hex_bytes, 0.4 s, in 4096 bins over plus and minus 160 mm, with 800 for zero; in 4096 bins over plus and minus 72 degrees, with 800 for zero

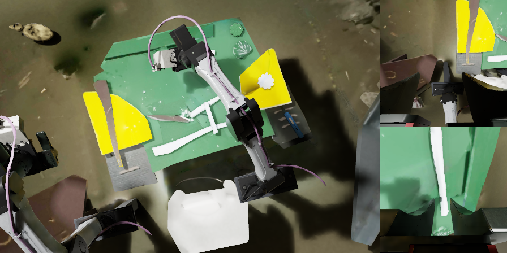R -13 1151 368, -29 93 22, -18 -28 94, 30. L -434 893 1, -12 88 46, 97 0 25, 86. Camera 1210, -1 100 9, 100 1 0

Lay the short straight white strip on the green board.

6FF4165E880974AB52A6E800800800800800800004
